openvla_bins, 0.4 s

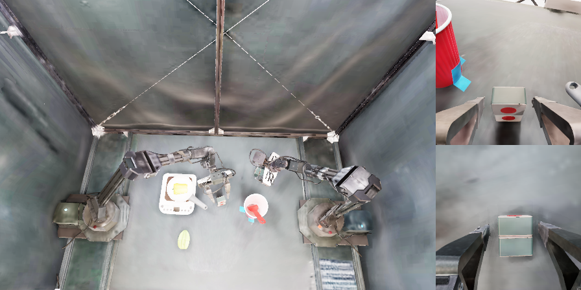R 193 127 1284, -45 22 87, 40 -82 41, 56. L 13 234 1191, 25 96 14, -95 28 -17, 56. Camera 1234, 2 -43 -90

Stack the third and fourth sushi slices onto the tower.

128 128 128 128 128 128 216 128 128 128 128 129 130 216
